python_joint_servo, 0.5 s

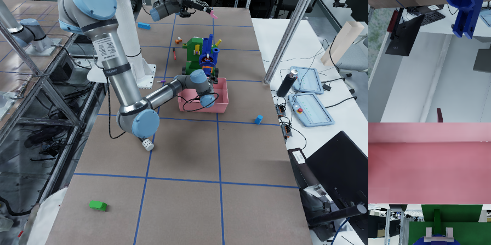R joints 46 -67 93 -169 233 25, 513 -164 175, 2 96 -26, -100 3 0, 49. L joints -26 -129 -114 -140 -59 138, 500 -17 507, 79 -61 -12, 55 78 -31, 14. Camera 420 -1132 1012, -3 57 -82, 100 5 0
right.servo_j([0.802, -1.162, 1.617, -2.952, 4.067, 0.439])
right.gripper.move(0.049)
left.servo_j([-0.450, -2.255, -1.995, -2.448, -1.034, 2.402])
left.gripper.move(0.014)

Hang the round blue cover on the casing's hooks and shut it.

right.servo_j([0.811, -1.129, 1.637, -3.070, 4.029, 0.399])
right.gripper.move(0.008)
left.gripper.move(0.000)
